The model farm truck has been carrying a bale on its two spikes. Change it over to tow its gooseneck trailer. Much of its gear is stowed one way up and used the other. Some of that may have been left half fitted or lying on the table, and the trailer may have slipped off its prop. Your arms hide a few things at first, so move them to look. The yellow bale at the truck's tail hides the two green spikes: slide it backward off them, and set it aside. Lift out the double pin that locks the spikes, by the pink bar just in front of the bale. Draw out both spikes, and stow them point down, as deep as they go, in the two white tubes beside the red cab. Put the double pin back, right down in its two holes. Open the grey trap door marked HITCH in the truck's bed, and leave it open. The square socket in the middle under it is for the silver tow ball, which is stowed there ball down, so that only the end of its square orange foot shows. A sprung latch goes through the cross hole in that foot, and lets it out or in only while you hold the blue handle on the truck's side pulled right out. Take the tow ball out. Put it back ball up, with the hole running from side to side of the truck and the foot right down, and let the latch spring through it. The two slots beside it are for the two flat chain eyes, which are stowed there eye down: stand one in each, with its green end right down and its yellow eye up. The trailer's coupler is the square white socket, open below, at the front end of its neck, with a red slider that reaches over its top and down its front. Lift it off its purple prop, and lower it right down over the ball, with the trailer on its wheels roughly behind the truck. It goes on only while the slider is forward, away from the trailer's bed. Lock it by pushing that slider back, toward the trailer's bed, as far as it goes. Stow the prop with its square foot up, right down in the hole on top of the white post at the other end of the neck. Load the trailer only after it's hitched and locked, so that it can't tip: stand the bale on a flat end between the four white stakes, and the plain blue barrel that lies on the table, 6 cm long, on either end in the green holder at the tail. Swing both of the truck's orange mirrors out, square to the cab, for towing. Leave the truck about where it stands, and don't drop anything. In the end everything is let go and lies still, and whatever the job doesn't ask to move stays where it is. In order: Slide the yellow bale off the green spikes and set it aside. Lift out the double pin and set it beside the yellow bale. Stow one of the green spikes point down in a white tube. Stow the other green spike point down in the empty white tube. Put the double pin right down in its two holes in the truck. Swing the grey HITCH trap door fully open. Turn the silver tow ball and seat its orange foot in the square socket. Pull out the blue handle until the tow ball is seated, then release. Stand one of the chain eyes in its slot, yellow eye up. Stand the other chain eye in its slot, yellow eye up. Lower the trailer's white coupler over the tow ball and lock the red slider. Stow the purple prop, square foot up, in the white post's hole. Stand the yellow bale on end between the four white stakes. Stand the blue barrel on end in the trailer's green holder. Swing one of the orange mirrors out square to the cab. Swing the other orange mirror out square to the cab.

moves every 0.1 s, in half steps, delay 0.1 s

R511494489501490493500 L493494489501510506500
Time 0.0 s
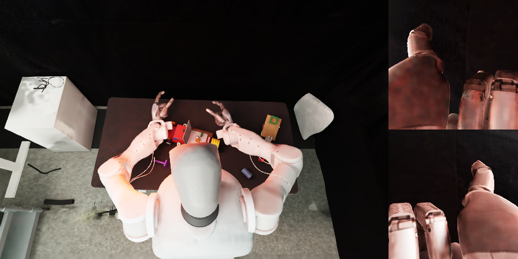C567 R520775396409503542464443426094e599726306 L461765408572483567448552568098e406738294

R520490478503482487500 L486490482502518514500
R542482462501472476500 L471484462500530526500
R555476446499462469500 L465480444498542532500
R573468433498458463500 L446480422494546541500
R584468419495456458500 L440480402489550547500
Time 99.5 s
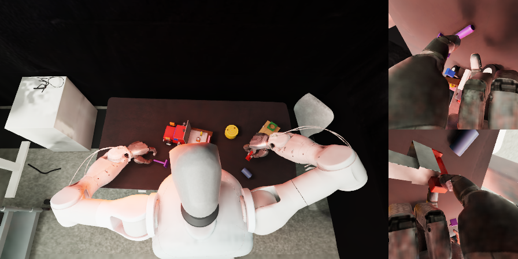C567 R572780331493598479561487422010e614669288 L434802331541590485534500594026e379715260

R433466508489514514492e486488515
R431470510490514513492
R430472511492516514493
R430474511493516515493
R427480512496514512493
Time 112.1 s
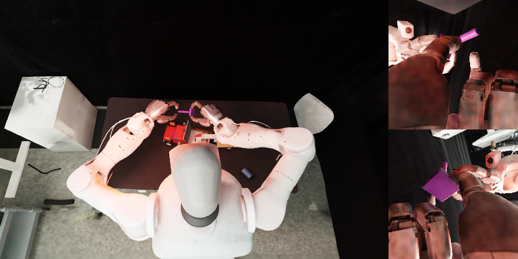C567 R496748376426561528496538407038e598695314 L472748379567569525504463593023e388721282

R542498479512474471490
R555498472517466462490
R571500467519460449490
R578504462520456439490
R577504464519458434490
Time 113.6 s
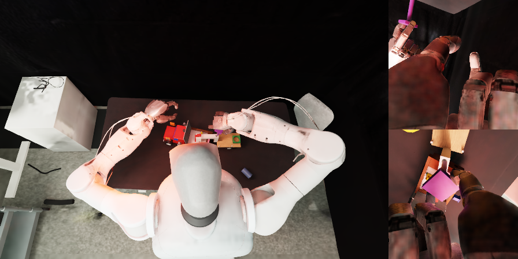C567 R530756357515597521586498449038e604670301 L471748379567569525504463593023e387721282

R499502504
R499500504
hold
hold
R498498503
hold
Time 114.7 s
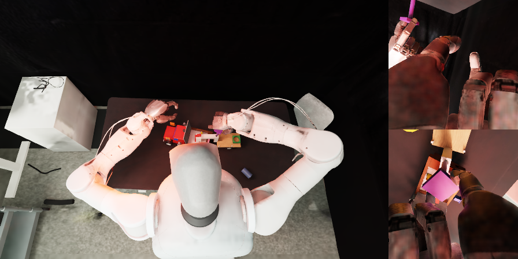C567 R529758357514597520586499448038e604671302 L471748379567569525504463593023e387721282

R498524499
R498516499
R500504500
hold
hold
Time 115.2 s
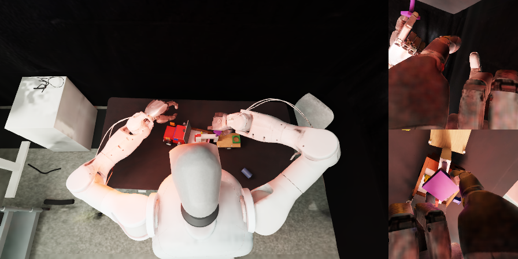C567 R529762358512597519586499449038e603673305 L471748379567569525504463593023e387721282

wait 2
R500520500
R500540500
R498552499
R500554500
R501548498
R501540498
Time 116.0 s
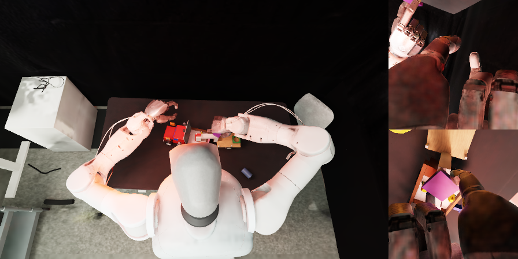C567 R529773358512597519586499449038e601677308 L471748379567569525504463593023e387721282

R500522500500502500517
R500506500500502500517
R500500500500500500510
hold
hold
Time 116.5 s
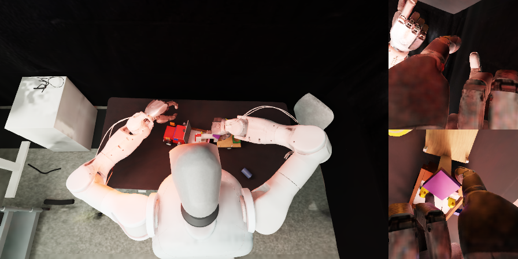C567 R529776358512597519586499449050e600679309 L471748379567569525504463593023e387721282

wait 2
R497478495
R495454491
R497458495
R498470499500502500500
R514486518496514502511
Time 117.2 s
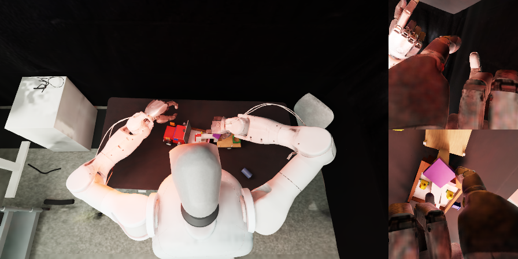C567 R528769356512597519586499449050e602676307 L471748379567569525504463593023e387721282

R527498537493524502511
R546524559493540502519
R558544576492552504515
R554572578493560509522
R545590579493566515517
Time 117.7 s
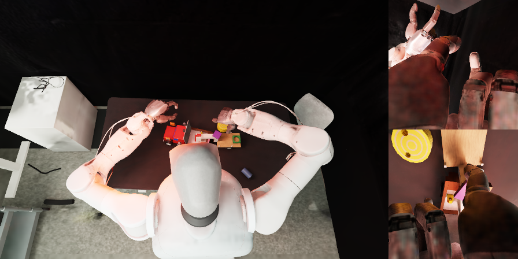C567 R538775371513599509562498422078e602681309 L471748379567569525504463593023e387721282

R533590561493560515510
R520580546493554515500
R510554526496538512500
R504534511497522508500
R502516507499512504500
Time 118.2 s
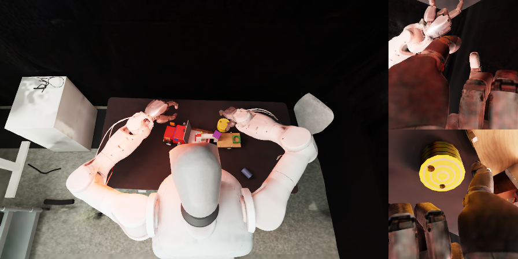C567 R545793385502600499520499402091e598695314 L471748379567569525504463593023e387721282

R500504500
hold
hold
hold
R501522498500510500492
R502544494500518500492
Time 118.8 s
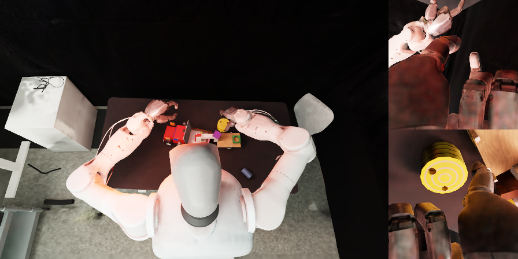C567 R545796385501600499515499401090e597697315 L471748379567569525504463593023e387721282

R501546493497510500500
R498540499
R498522499500500500479
R500506497500500500479
R500500500500500500491
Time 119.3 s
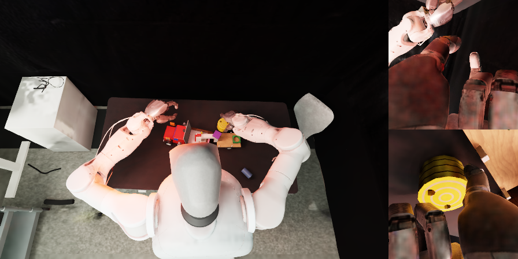C567 R546804385501600499508498400074e595702316 L471748379567569525504463593023e387721282

R500500500500500500491
R500500500500500500491
R502478501
R502454501500498503490
R505426491504490511490
R507406478505480517490
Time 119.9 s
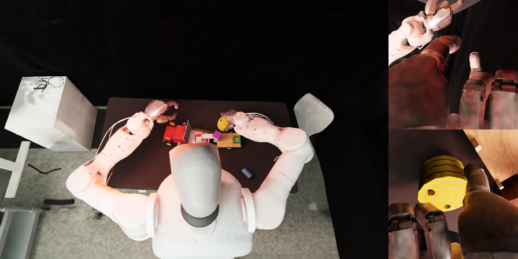C567 R546797384498600499511499401074e598699314 L471748379567569525504463593023e387721282

R519416446502468504490
R525430416502458491490
R512464413501462488490
R495492415499466489490
R484502439499476494490
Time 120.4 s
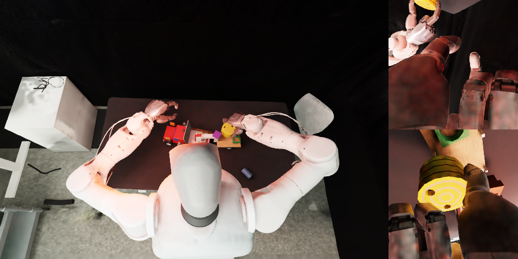C567 R548781365500600500542499409074e611688301 L471748379567569525504463593023e387721282

R479502466500486500490
R487510485499494502490
R495516496
R500512500
hold
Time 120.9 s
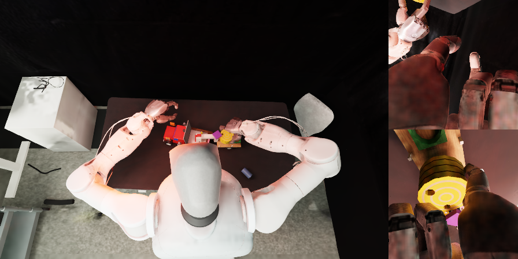C567 R545784359501600499550499414074e611687300 L471748379567569525504463593023e387721282

hold
hold
R501510498 L508504481489500501500
R500522497 L514506460476500504500
R498532499 L523512432470504509509
R500540500 L533516409468508515509
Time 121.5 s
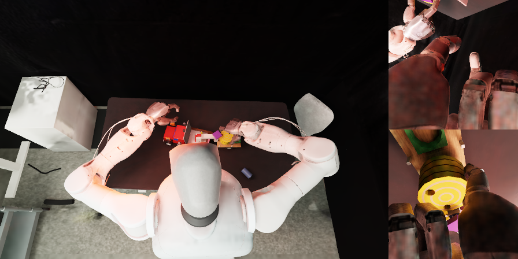C567 R545787359501600499550499414074e611689301 L474749372566574516505474596025e386720280

R501524498501500498522 L542524401482516516509
R500506497500500497522 L551530395495522513506
R500500500500500500514 L562540401504526508507
L571546413510528503505
R500476500 L583552420508528496505
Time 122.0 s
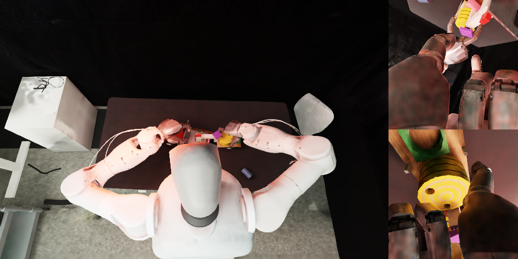C567 R545791359502600499550499413092e610690303 L488757346558582498526484595038e385720278

R500452500 L590556428505526491500
R496442505499504507500 L591560439500524487500
R491442505499506512500 L595562447497522488500
R465438508498512534500 L601562452497522490505
R440432512498518557500 L605558457501522493505
